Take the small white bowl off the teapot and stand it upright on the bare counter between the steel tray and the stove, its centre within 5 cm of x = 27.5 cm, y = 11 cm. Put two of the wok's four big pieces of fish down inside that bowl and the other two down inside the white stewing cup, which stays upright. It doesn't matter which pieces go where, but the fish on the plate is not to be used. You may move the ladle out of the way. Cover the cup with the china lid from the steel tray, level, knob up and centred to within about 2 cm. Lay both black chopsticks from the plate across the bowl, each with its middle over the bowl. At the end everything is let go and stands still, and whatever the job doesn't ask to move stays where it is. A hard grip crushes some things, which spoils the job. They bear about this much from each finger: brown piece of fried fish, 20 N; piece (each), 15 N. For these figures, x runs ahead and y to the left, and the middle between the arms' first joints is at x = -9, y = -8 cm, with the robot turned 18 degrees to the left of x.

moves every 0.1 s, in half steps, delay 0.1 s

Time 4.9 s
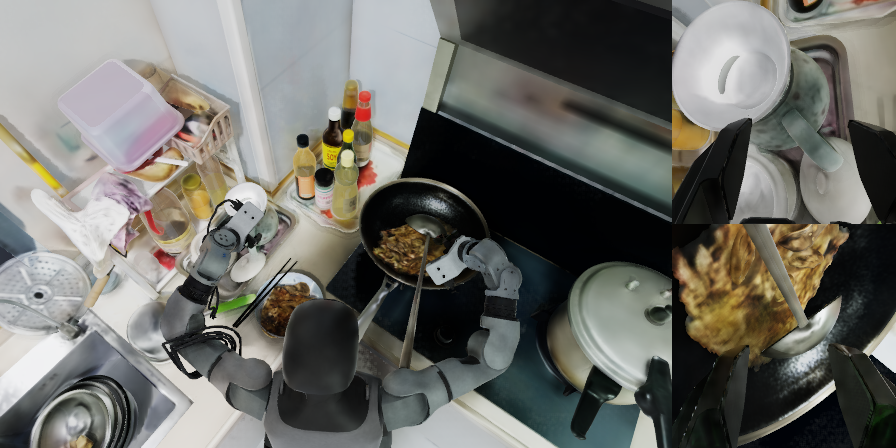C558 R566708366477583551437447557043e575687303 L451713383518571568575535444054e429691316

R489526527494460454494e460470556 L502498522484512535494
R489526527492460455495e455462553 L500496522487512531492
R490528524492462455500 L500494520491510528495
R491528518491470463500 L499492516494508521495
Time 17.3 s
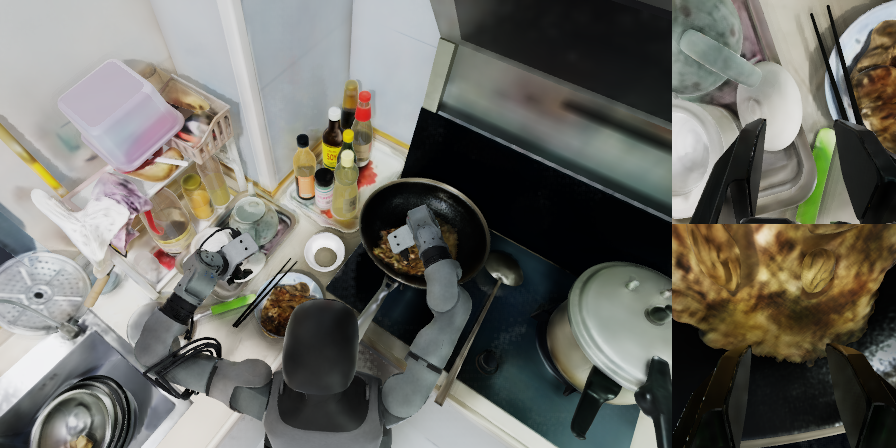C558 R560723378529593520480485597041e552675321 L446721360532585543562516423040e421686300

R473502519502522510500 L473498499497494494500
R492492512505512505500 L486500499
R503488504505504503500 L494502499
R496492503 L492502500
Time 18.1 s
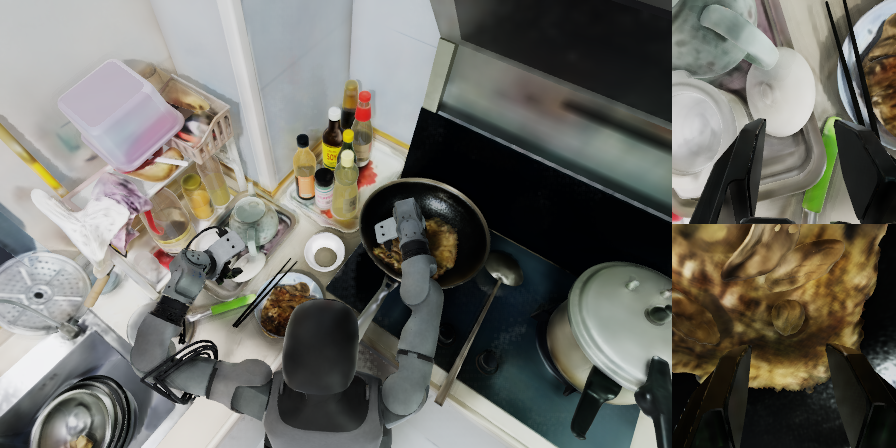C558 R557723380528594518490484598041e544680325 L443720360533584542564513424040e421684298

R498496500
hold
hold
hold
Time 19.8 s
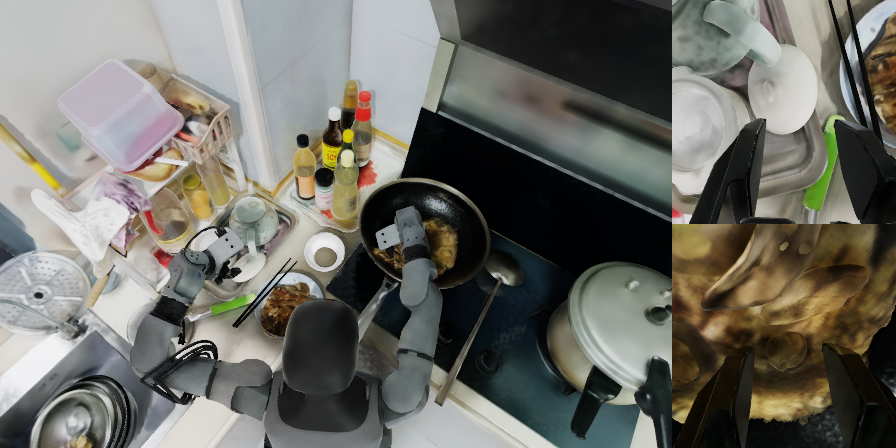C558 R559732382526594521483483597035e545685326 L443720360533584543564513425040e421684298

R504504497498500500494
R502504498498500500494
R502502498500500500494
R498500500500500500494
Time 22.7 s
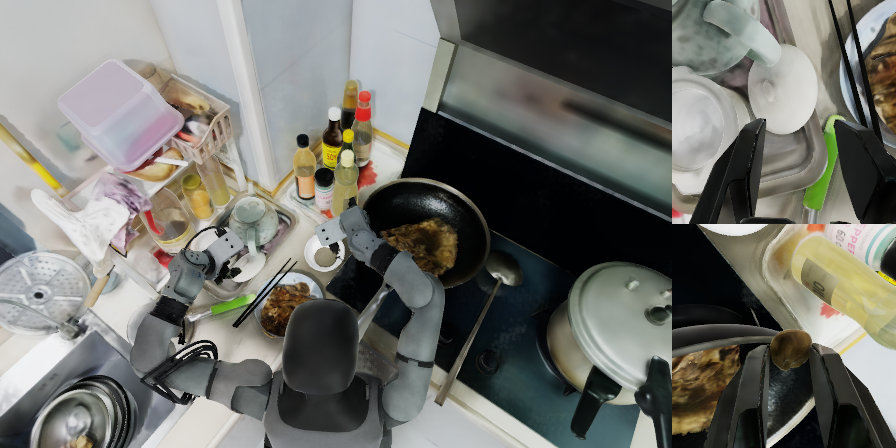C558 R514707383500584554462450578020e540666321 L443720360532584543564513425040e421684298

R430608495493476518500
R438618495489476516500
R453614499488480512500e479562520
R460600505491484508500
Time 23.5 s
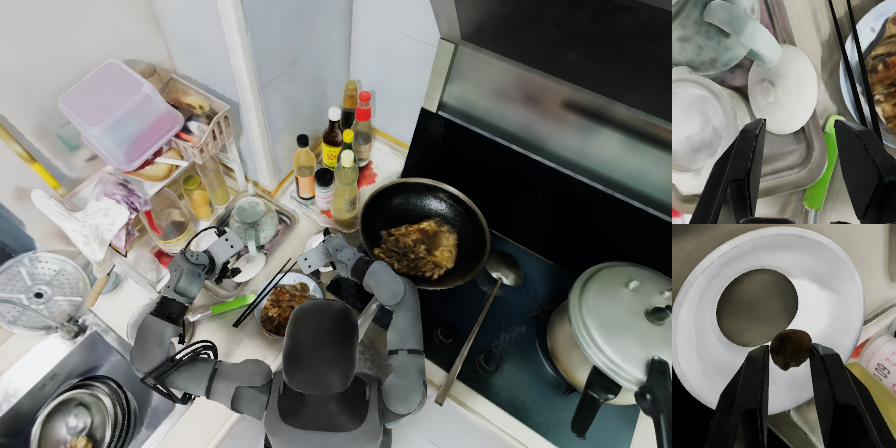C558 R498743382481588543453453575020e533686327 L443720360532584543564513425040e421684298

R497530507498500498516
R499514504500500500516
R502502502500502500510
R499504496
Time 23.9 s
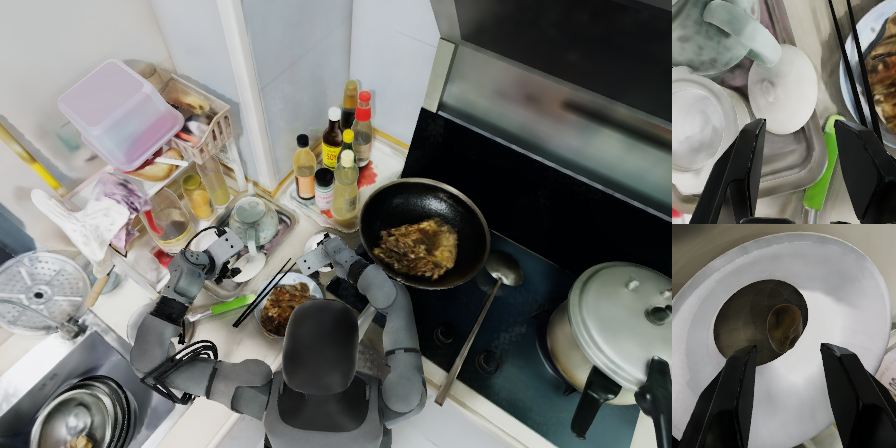C558 R498747383482588543453454575035e530690327 L443720360532584543564513425040e421684298

R499504496
R497504496
R501474496500500502500 L516504507500502500500
R505444493505500503500 L529506513500504498500
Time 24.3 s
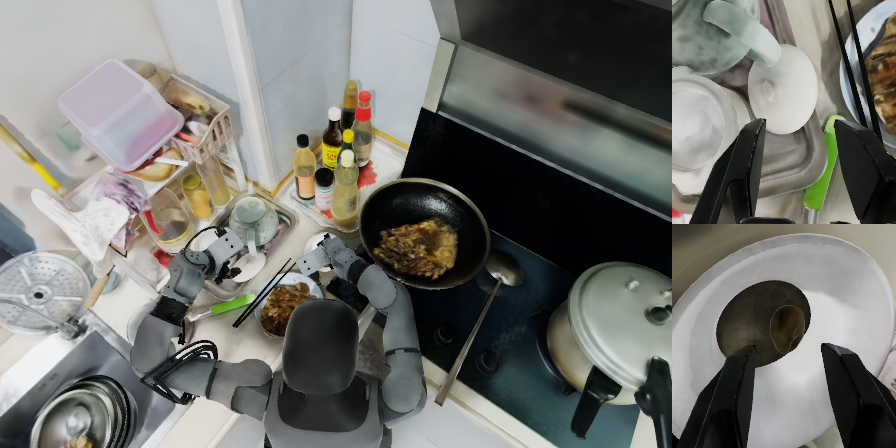C558 R498747383482588543454454576035e532687327 L443721360533585542564512424040e421685300

R512402488507500507500 L555508522497506496500
R513380481508500509500 L567510530497506496500
R520368478505500515500 L580514534495506497500
R526370475501498518500 L578518534496506499500
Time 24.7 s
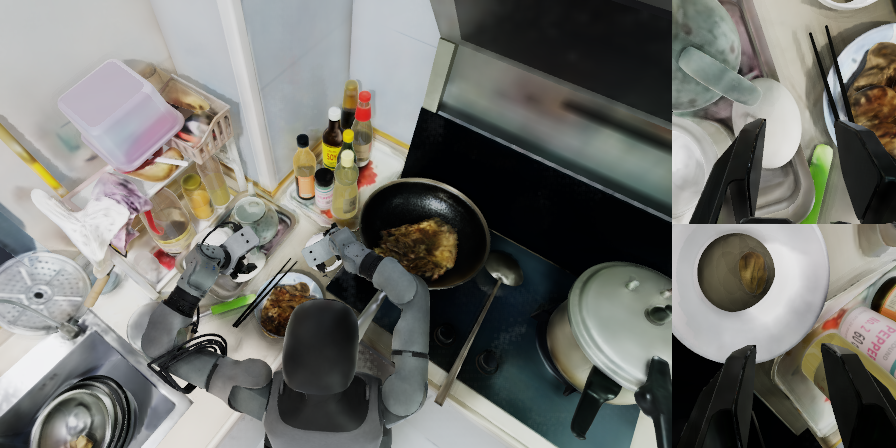C558 R503726383480585549456447573035e540677325 L456722364539584539560509421040e425690308

R540380474499498518500 L578518536496504499500
R548388473497498517500 L580518538496504499500
R571426466488498514500 L580518538493506497500
R591454463480498512500 L581516540495506497500
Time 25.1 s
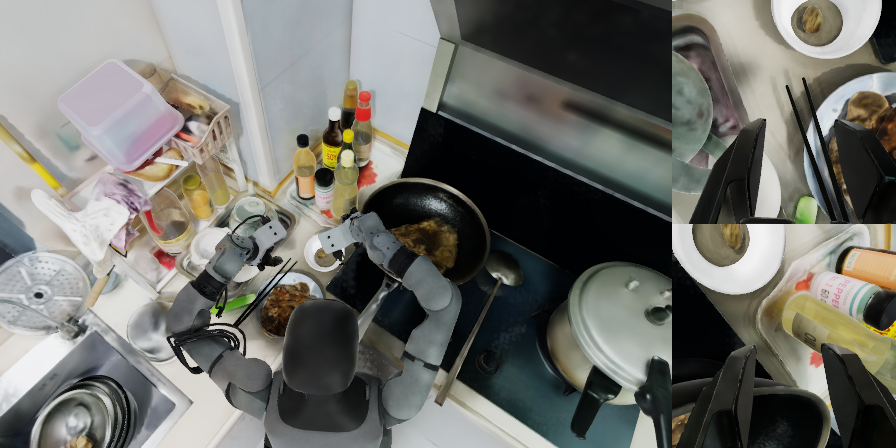C558 R513709380474583550463444574035e550668319 L469725369542584535557505418040e432693318

R608494459473496507500 L581518540496506499500
R614516458468496504500 L583516539498506498500
R619542460465498498505 L574526539496508503500
R617556462464498494505 L566534537495510507500
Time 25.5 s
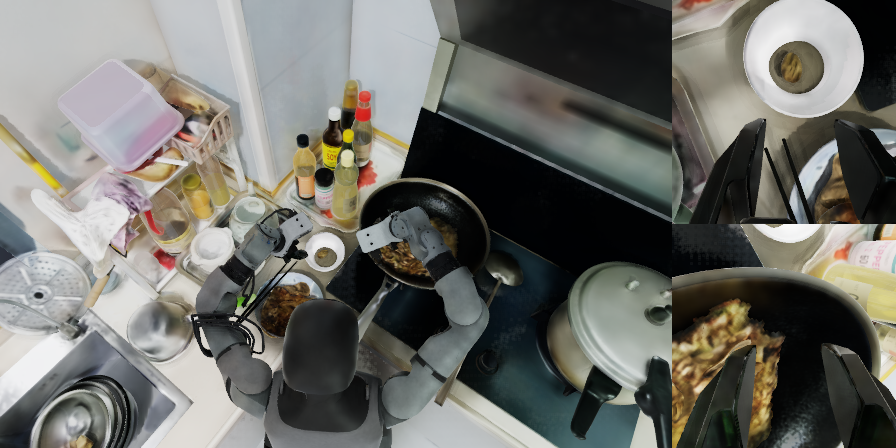C558 R534708374472589536465455582036e561669313 L484729375546584529554499416040e443695327

R613564465464500492505 L552548529495512515500
R614562467464502492500 L539554523493512520500
R591546475473502495500 L524546518495508517500
R568532481481500497500 L515530515499508514500
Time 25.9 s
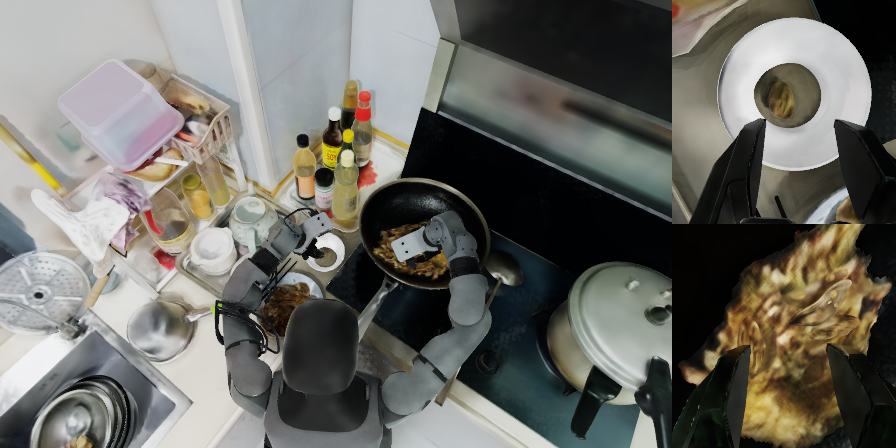C558 R556721367479597513464480591041e563676314 L494739379541589520549497413040e456696332

R535510491492500501500 L506510511502504510500
R512500498 L506498509505506507500
R500496500 L505492505507504503500
R496500501 L509490504507506503500
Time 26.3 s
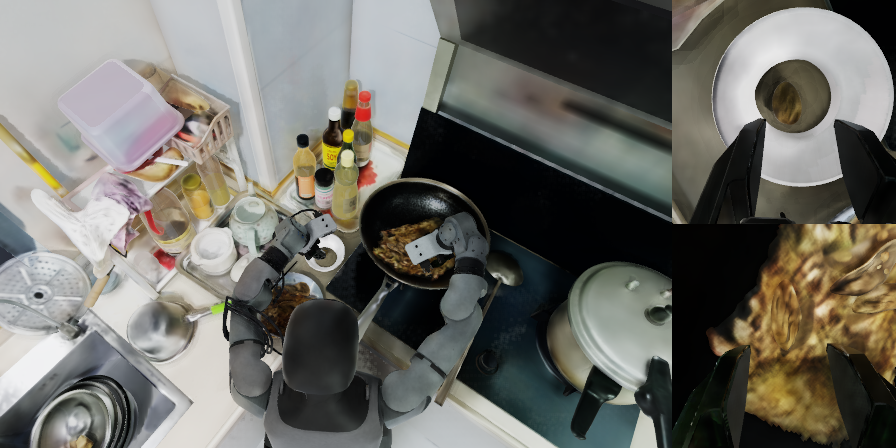C558 R561722366479597510465483592041e562680317 L493742380539590519549497413040e460696333

R496500501 L511490502504506501500
R496500501 L509492502
R496500499 L507492503
L504494501
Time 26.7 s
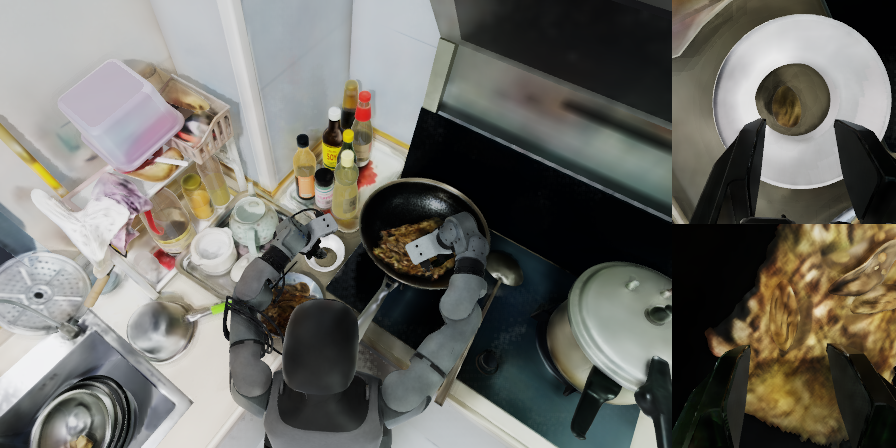C558 R561722366478597510465483592041e562680317 L494741381539590519548498412040e460696333

L502496502
hold
hold
hold
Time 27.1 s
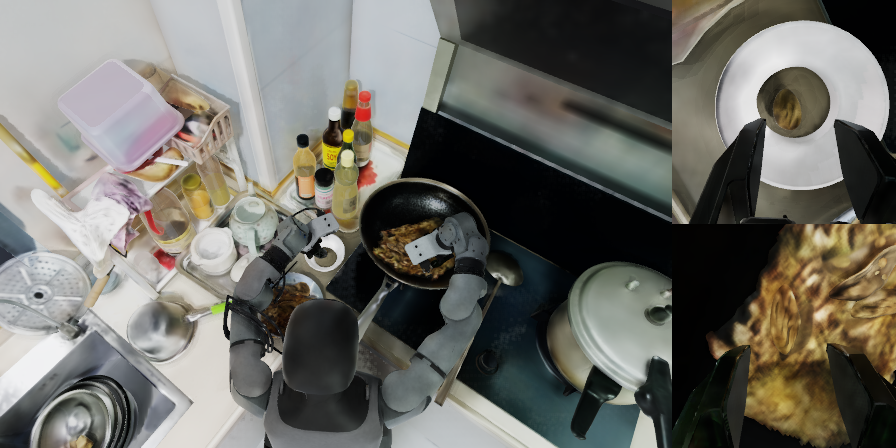C558 R560722366478597509464483592041e562680317 L495741381538590520547499412040e461696333

hold
R498516502500508500500 L501514504500486500500
R495530505500514498500 L501528508500474500500
R496544503497516496500 L504544509498464498500
R496548503497514496500 L502552510497458496500
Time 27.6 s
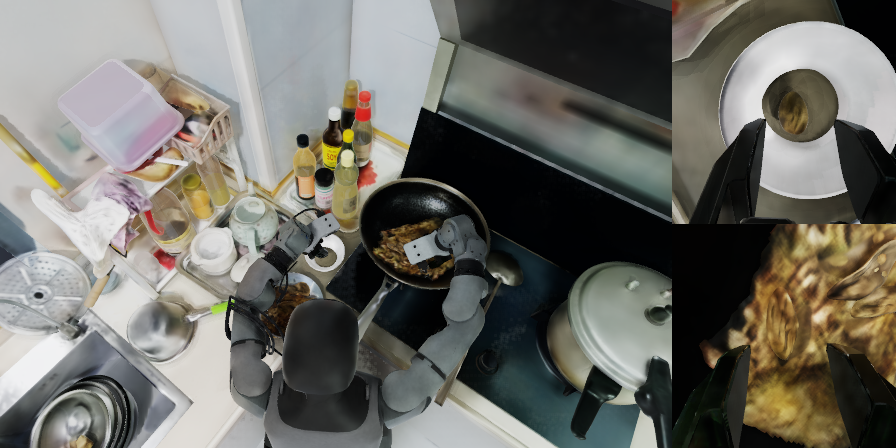C558 R560726366478597511470483594041e563680316 L495744382535590525556502417040e462698332

R498540502500510498500 L501550506498470498500
R500532502 L500542502498484498500
R502518500 L500524502498494498500
R502508500 L500514500
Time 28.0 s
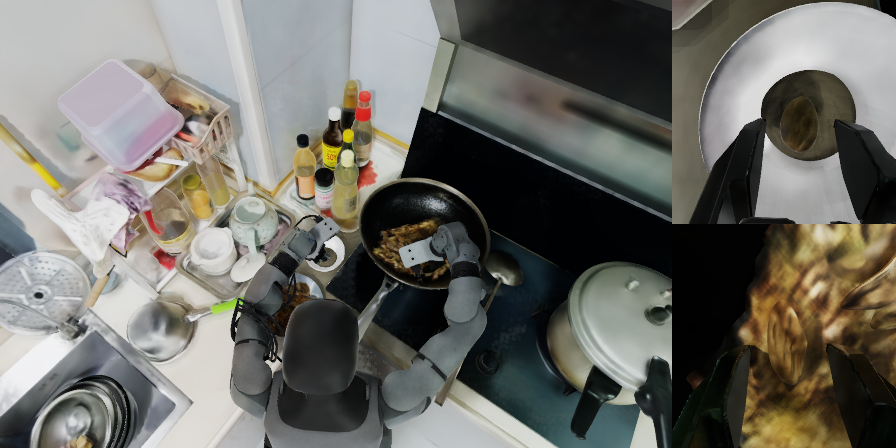C558 R559732366479597512475483595041e564681315 L495751383532590529566501425040e465702332

R500502500500498498495 L500506498500498498495
R502500502500498498495 L501506496498500498495
R502500502500498498494 L499504496498500500494
R502500500500500498494 L497506496498500500494
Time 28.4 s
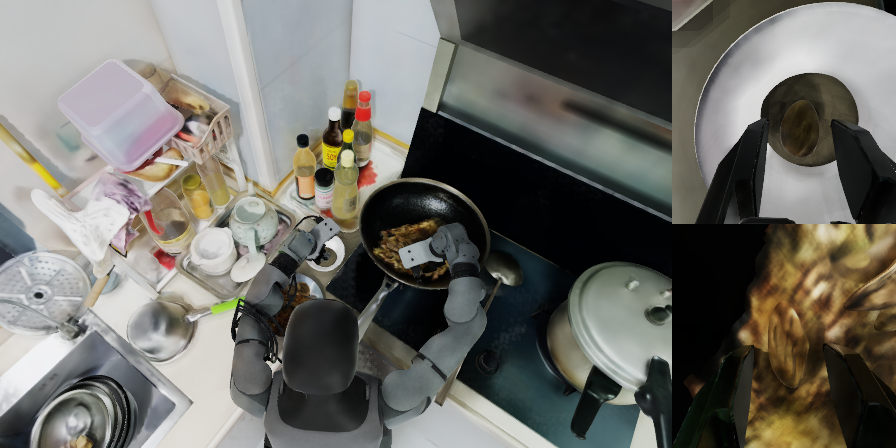C558 R559732367479597512474483595036e564682315 L495751384532590530567501425035e465702332

R502500500500500500494 L499504496498500500494
R500500500500500500494 L499504496498500500494
R500498502500500500494 L500502498500500500494
R498498500500500500494 L500500500500500500494
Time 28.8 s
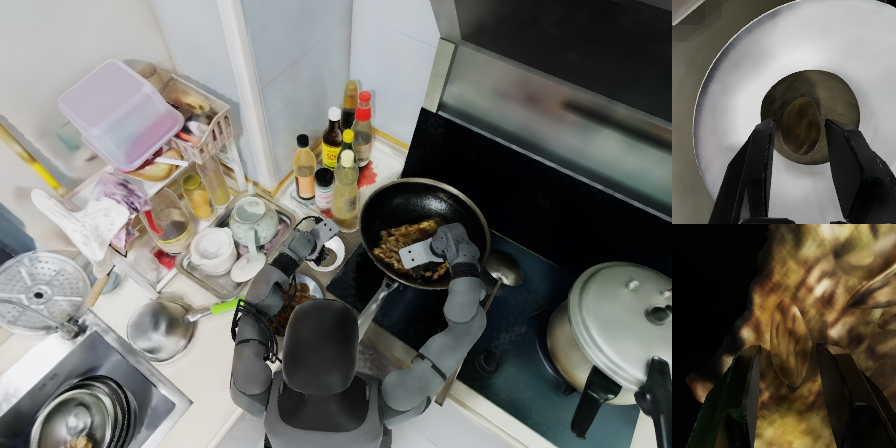C558 R560732366479597511474483595028e564682315 L495752383532590529567501425028e465702332

R498498500500500500494 L500500500500500500494
R500500500500500500494 L498500502500500500494
R500500500500500500494 L500498502500500500494
R500498500500500500494 L500498502500500500494
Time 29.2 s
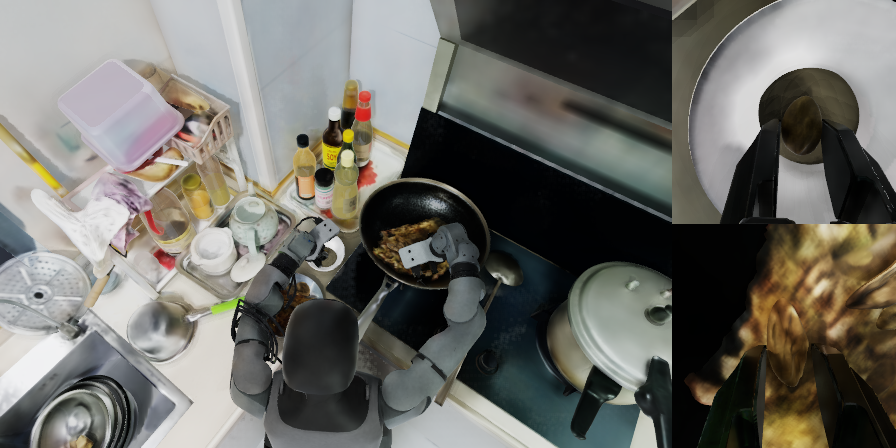C558 R559732366479597511474483595023e564682315 L495752383532590529567500425022e465702332

R500500500500500500494 L500498502500500500495
R500500500500500500495 L502498500502500500507
R500500500500500500507
hold
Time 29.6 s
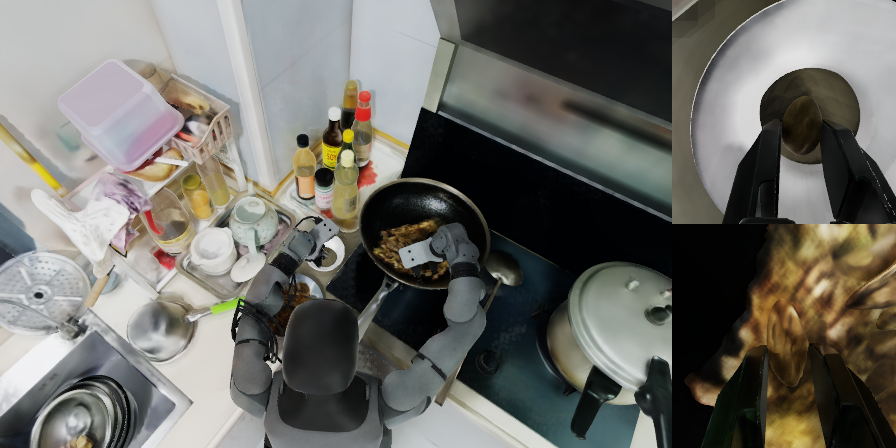C558 R559732366479597511474483595021e564682315 L496752383532590529566501425021e465702332

hold
hold
hold
hold
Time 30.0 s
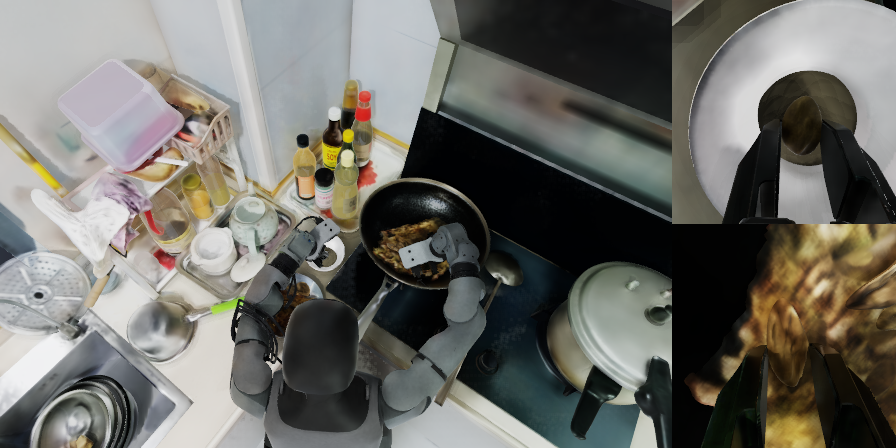C558 R559732366479597511474483595021e564682315 L496752383532590529566501425021e465702332

hold
hold
R500476500 L498474502
R500452500 L498448502
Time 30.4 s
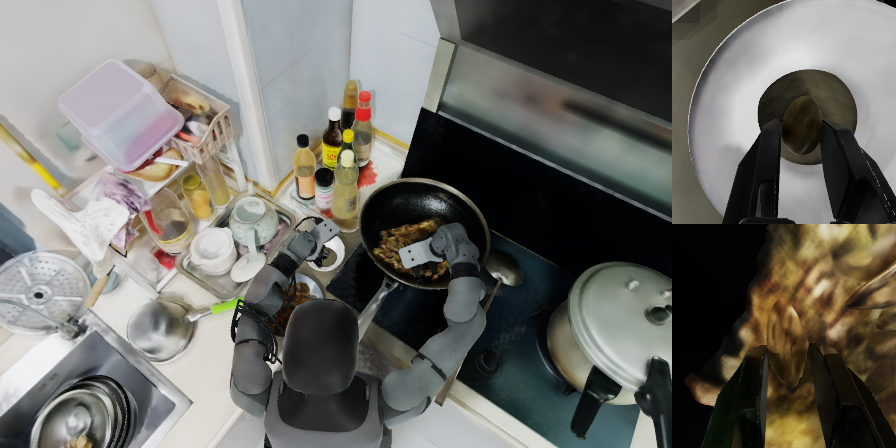C558 R559732366480597511474484595021e564681315 L495751383532590529567501426021e464701332

R493430503504500501500 L489420498502498498500
R485424505507500503500 L484410491505498495500
R465434509511498506500 L466412480508494488500
R447450512516496507500 L458416473514494485500
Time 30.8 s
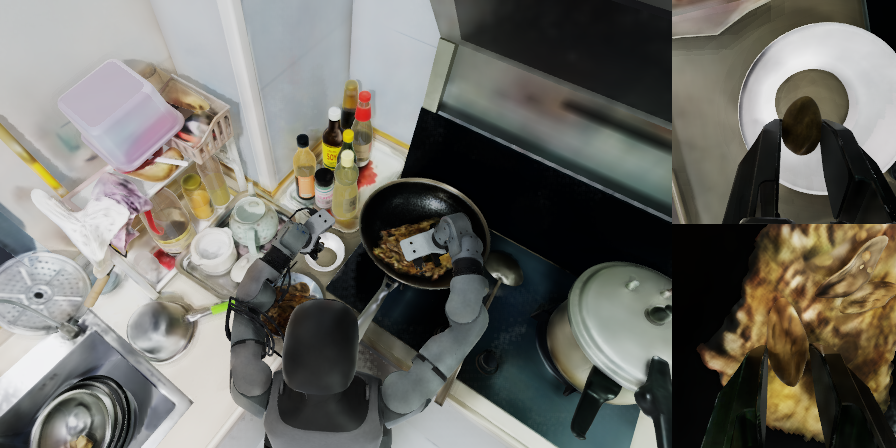C558 R558721367480597514474481595021e564677314 L492739383532589532569501427021e459698332

R428456516522494508500 L438432463515490485500
R414458520526494507500 L429444456514490485500
R399456525528494507500 L413450449514488487500
R391454526530494507500e478464500 L403452449514486489500
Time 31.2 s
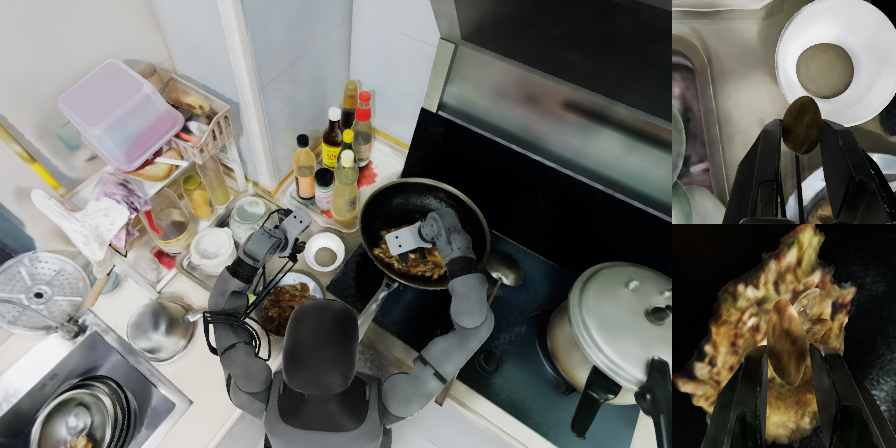C558 R544711371474593527472466590021e563670312 L476729376535584542575501434021e442699325

R382460530531492504500e467466508 L398460446511484492500
R379472529529492503500 L399462448511482492500
R383492528526496499500 L394470465507478493500
R385498530524496498500 L389474484507476493500e446456419
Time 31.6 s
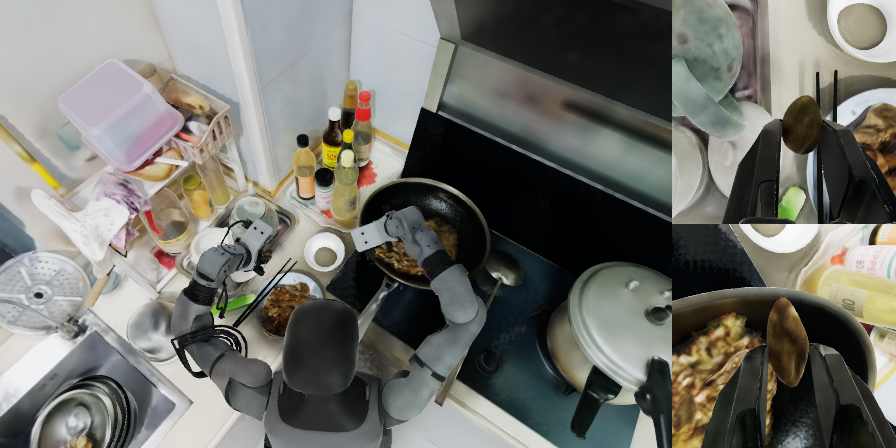C558 R523706376472586542467451581021e556666315 L455725367530582549584502445021e428697314

R399520527520496496500 L385484515503470495500e470454451
R411540525515496493500 L380498535495464497500
R435570520510496490500 L385518550490462500500
R448592518506496487500 L374526554485458507500
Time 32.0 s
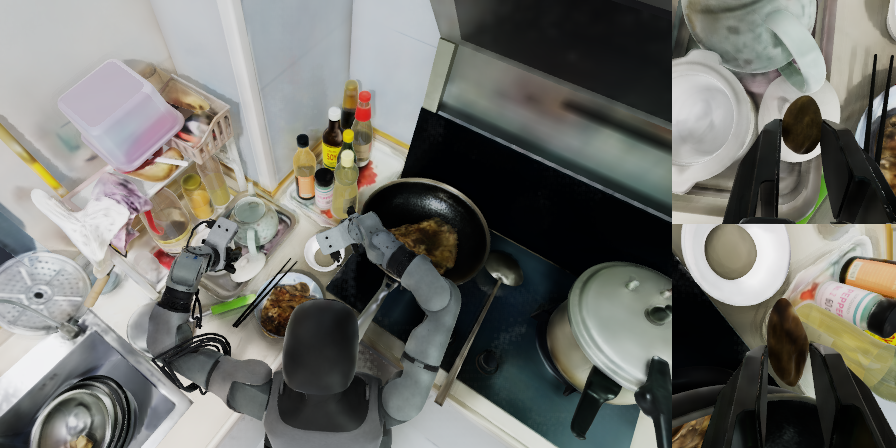C558 R505713378473584546461446575021e546668320 L437721371524581554592499461021e424692309

R468602522503498485500 L393542547483464507500
R469602520503498485500 L405550536481468510500
R479590520502498489500 L433564521483478509500
R487578519500500492500 L458568516487488507500
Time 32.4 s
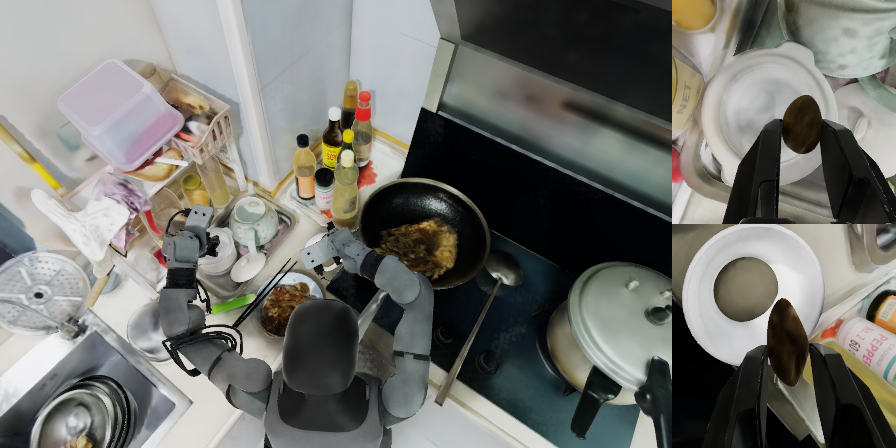C558 R498733379479587544455451574021e537677326 L424728379513585551597499477021e430692317

R495564519501500494500 L478568512491494506500
R495558517499500496500 L488566512491496506500
R501548516 L492558510493498505500
R501544514500500498500 L489554508493498505500
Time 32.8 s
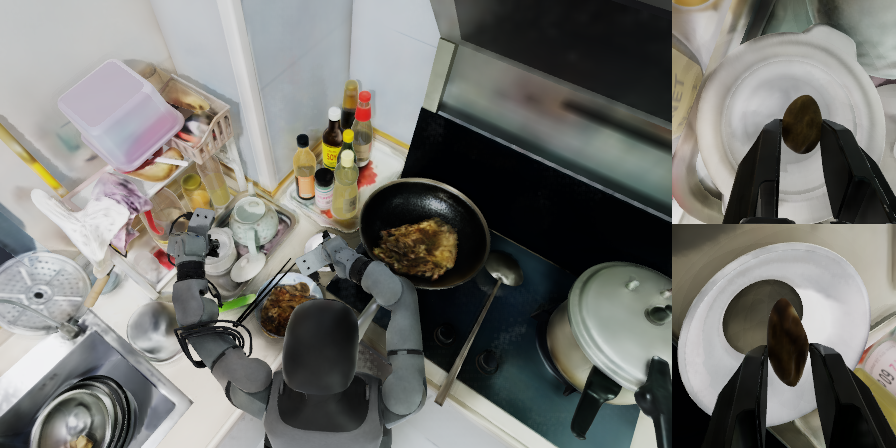C558 R497745381480589542454454576021e531685327 L423739382511588546598499479021e435694322

R502524512502500498515 L489534504497498505514
R502510510502500498515 L490518500497498505510
R505498507502500498509 L489502498499500504506
R503502504 L491504496
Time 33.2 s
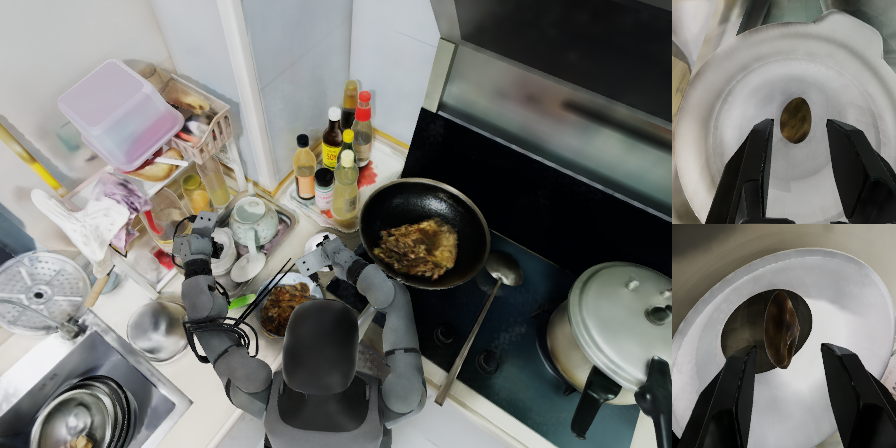C558 R497748382481589542454454576035e529689327 L422742383510589546598500480031e438696324

R502502502 L496502499
R504502501
R506478497504500499500 L495474493502500502500
R505456495 L495446485506500499500
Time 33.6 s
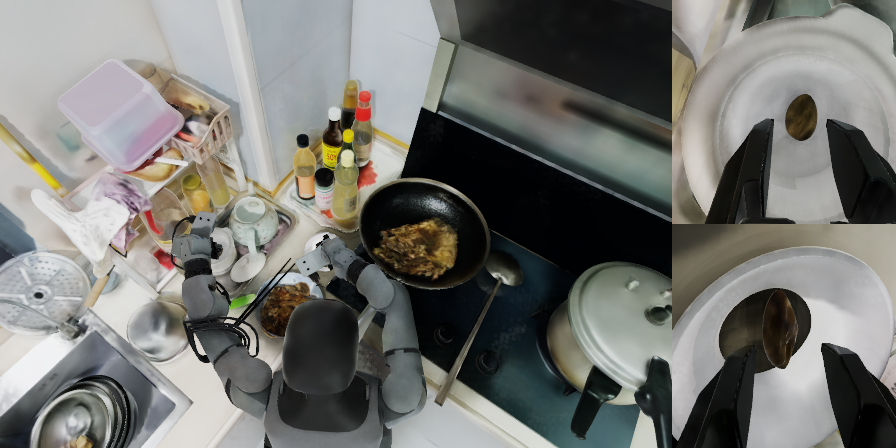C558 R497747382481589542453454576035e531687327 L421742382508589545598501480031e436695323

R509416494509504504500 L502420477509502496500
R506396489508508509500 L514412475509504494500
R518386486505522517500 L539430468511516494500
R519390484500532524500 L562450464511526492500
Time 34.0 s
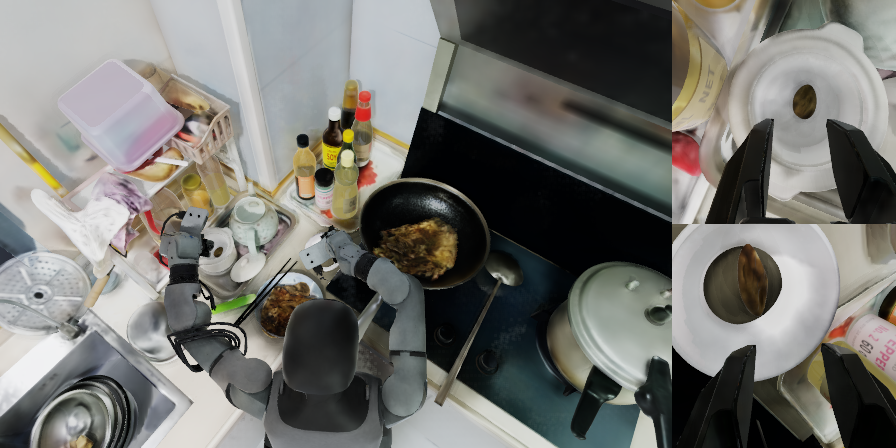C558 R501730382482585549459448575035e536677325 L420728378509586550598502478031e429692315

R528392487499542529500 L597466453513544492500
R526394489498544531500 L623466449517554491500
R538408487495544529500 L641468451519560490500
R550422487493544528500 L653468459519562490500e491516483
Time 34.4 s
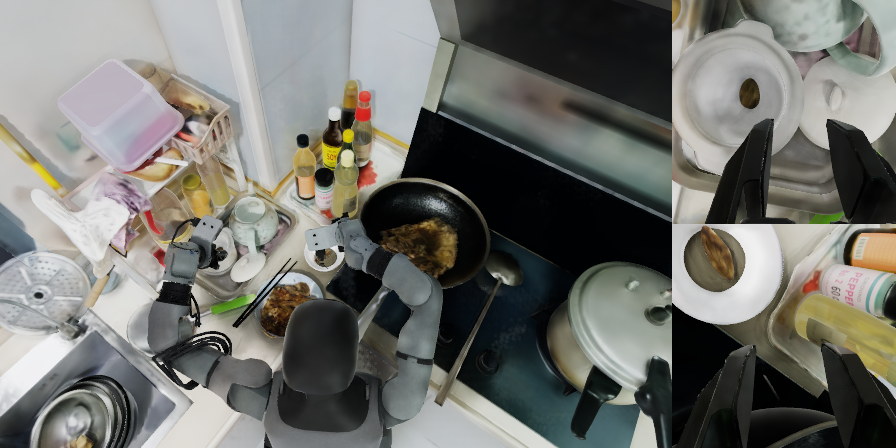C558 R508712381482582554489444582035e543668322 L437725368525583549588501453031e424692309

R570448485488544525500 L656478487513556492500e514526530
R582468483484544523500 L646490507506548497500
R590494481482544522500 L632508530498536502500
R590510483479544520500 L617532539492528510500
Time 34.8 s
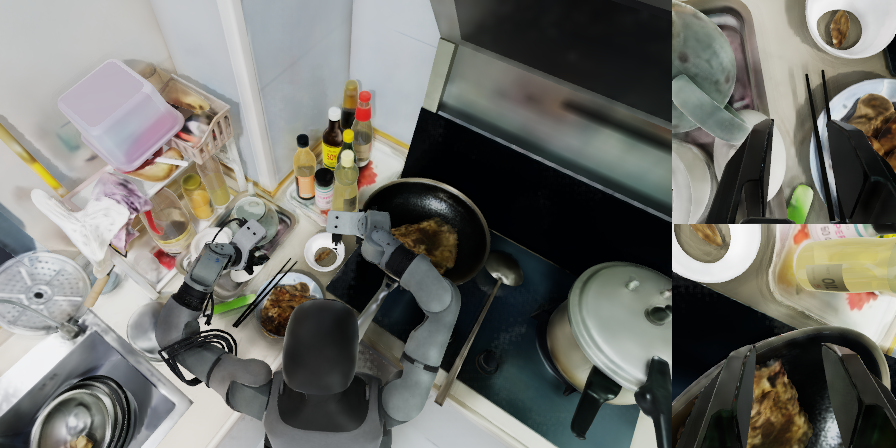C558 R523706379487584552520451585035e549665318 L466722369545578543567501426031e429695315

R586534484479544518500 L612542546488524510500
R585550486479544518500 L607542551488522512500
R579562487481544516508 L590560548487520517508
R571564489483544515508 L573578543486518523508
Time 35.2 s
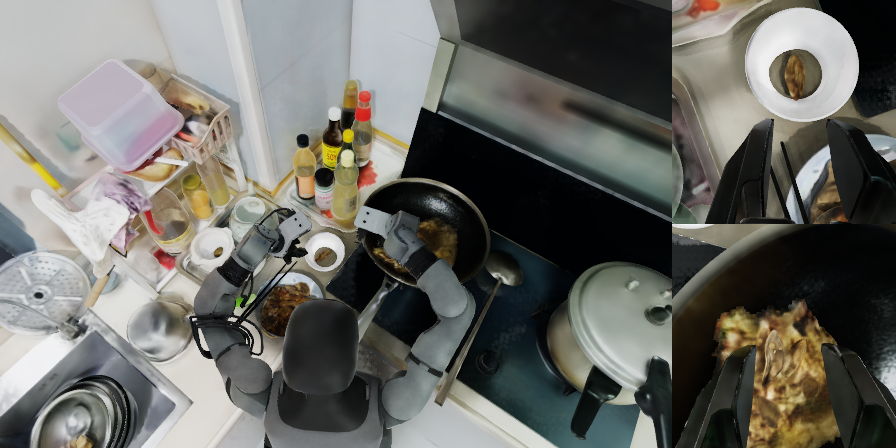C558 R539714376491590544547465581038e555667316 L488729376547583529553499415033e445696328

R553552492486536513506 L545580532486512523510
R540536497492526510500 L523566524490508520506
R518514501497514507500 L501536516496502511500
R507502503499506504500 L496514511
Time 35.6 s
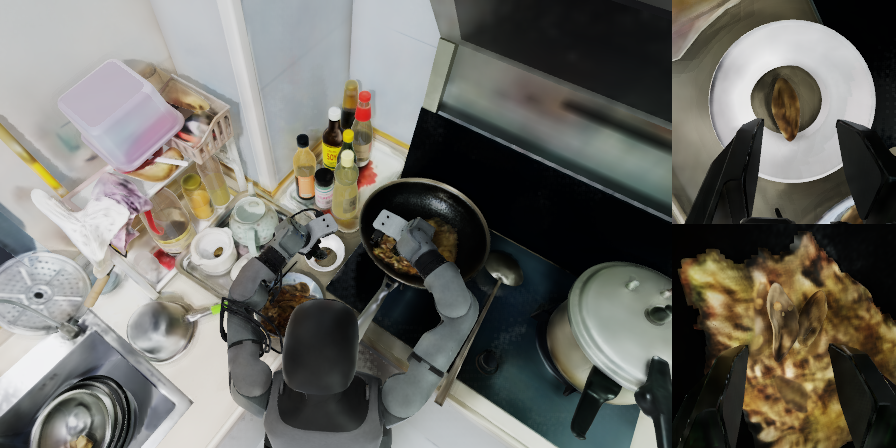C558 R547722374494592538562474574044e557671317 L495741380539590519547498412043e458696332

L497498507
R496498503 L499498504
R496498501
R496498501 L500496502
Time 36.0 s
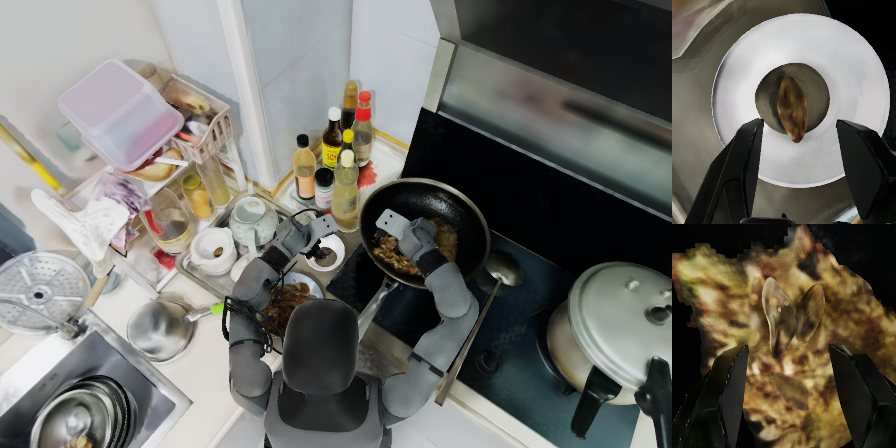C558 R547722374493592538563475573044e557671317 L494741381538590520547499412043e460696333

hold
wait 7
R501502506503510504500
R502506512504522509500
R504510520505538517495
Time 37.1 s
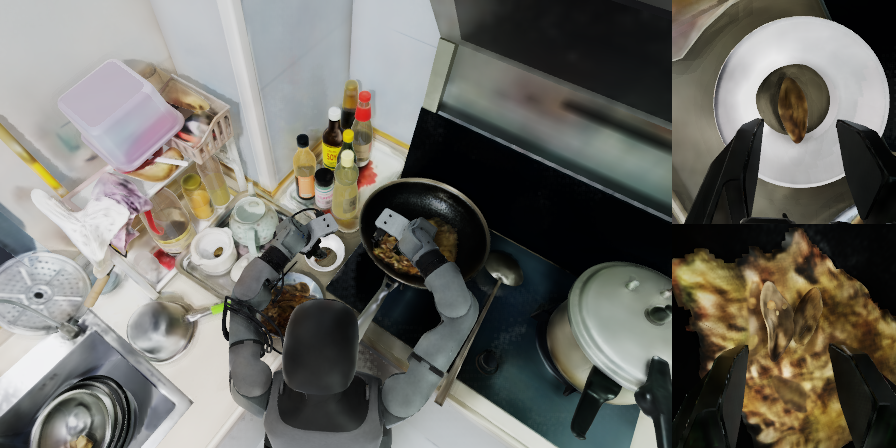C558 R547722375494591540566474570044e557672318 L494741381539590520547499412043e460696333

R503512526506548521495
R501510528507552525494
R503510528507554527500
R503510528507554527494
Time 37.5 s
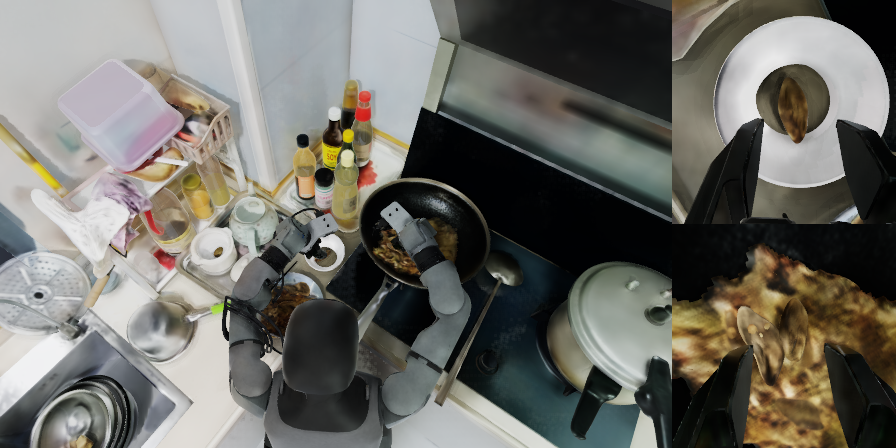C558 R547724379495589545584480550038e555675320 L494741381539590520547499412043e460696333

R501510526507554525495
R502508522506542519500
R501506516503532516500
R501504508502518510500
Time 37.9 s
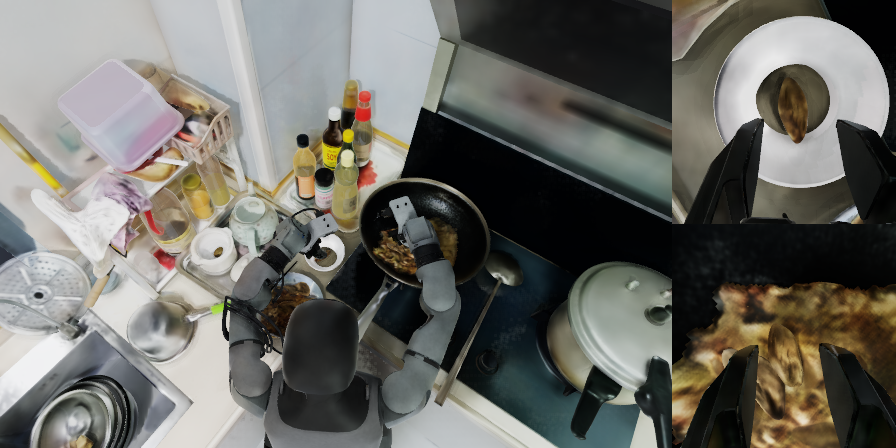C558 R548726384498586550597490521033e552679322 L494741381539590520547499412043e460696333

R498502502501508506500
hold
hold
R497504496
